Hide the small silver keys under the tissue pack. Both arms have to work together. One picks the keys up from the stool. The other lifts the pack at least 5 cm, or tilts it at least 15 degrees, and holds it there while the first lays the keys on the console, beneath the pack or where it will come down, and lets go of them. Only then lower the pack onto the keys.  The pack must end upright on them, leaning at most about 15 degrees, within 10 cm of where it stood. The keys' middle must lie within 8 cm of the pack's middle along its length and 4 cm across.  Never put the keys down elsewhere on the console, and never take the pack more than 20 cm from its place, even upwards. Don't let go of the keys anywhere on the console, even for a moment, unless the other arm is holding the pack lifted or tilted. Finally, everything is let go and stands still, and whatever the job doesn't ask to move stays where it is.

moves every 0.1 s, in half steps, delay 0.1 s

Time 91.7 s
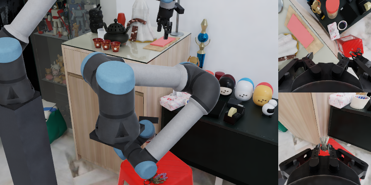C529 R514729549509571570599500487026 L539629629490598517531520407085

L623672486508502503500
L603662480507502501500
L584648479506502499500
L567630477506502499500
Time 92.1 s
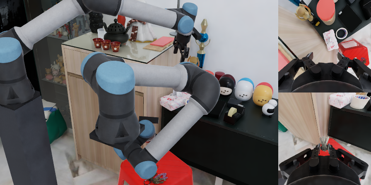C529 R514729549509571570599500487026 L559659626489597522530524408085

L550606479
L536578483
L521548489502500499500
L511520494
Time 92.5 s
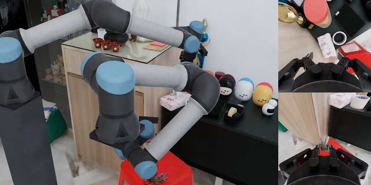C529 R514729549509571570599500487026 L566675623489597524529526408085

L505504497
hold
hold
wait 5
L496510505500500500460
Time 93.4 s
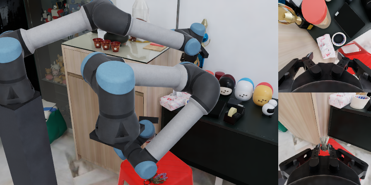C529 R514729549509571570599500487026 L566675623489596524529526408084

L489518508500500500460
L482526514498500501461
L479526516498500501476
L479526516496500502491
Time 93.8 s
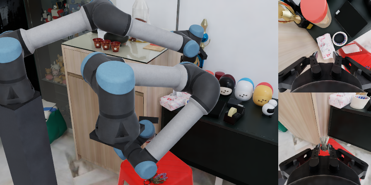C529 R514729549509571570599500487026 L564679625489597524529526408044

L483520511
L484520513
L482522514
L477528516497500504500
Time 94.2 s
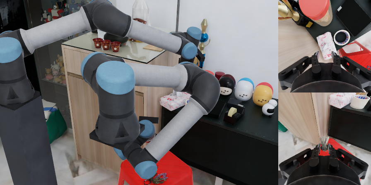C529 R514729549509571570599500487026 L562682626489597523529525408044

L476528515
L477530516
L482530514
L488534511
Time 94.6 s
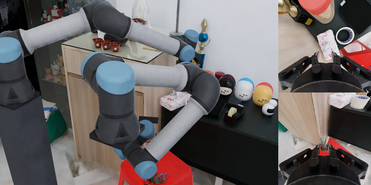C529 R514729549509571570599500487026 L559687629488597522529525407044

L491534509
L491532509
L491528509
L493524508
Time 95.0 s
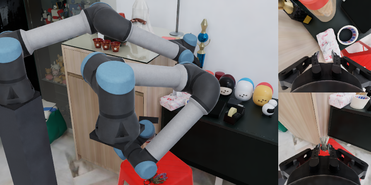C529 R514729549509571570599500487026 L558693630488597522529525407044

L493524508
L495520507
L495518507
L496516509
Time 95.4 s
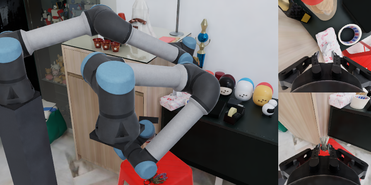C529 R514729549509571570599500487026 L557697630487597522529525407044

L496514509
L497514506
L497512506
L497510506
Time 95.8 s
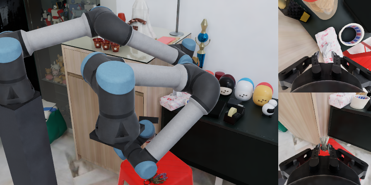C529 R514729549509571570599500487026 L557699631487597522529525407044

L497508506
L497508506
L497508506
L497506506
